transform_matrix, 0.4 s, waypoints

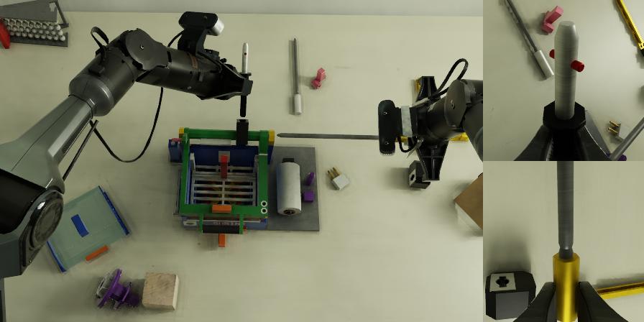R 391 -312 112, 28 0 -96, 96 0 28, 15. L 455 -19 161, 26 -70 -67, -50 -69 53, 14. Camera 3 2 849, 42 -3 -91, 0 -100 4
right matrix: 0.003 0.961 0.275 0.391 1.000 -0.001 -0.004 -0.312 -0.004 0.275 -0.961 0.112; gripper: 0.015
left matrix: 0.829 -0.496 0.258 0.455 -0.195 -0.690 -0.697 -0.019 0.524 0.528 -0.669 0.161; gripper: 0.014

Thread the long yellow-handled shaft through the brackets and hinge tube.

right matrix: 0.011 0.965 0.261 0.390 1.000 -0.008 -0.013 -0.315 -0.010 0.261 -0.965 0.107; gripper: 0.000
left gripper: 0.000
